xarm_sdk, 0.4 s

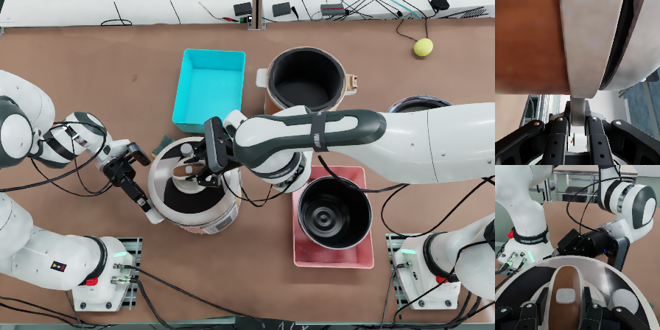R 211 197 300, -12 83 -54, 99 15 0, 44. L 133 338 197, -76 -65 -1, -1 -1 100, 17. Camera -35 32 1047, 33 1 -94, -1 -100 -2
right.set_servo_cartesian([210.8, 196.5, 300.3, -179.8, -57.6, 98.2])
right.set_gripper_position(420)
left.set_servo_cartesian([132.6, 337.6, 197.4, 90.7, 0.0, -49.8])
left.set_gripper_position(159)

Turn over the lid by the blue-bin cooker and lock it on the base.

right.set_servo_cartesian([211.6, 203.8, 293.9, -179.7, -58.0, 99.8])
right.set_gripper_position(37)
left.set_gripper_position(0)
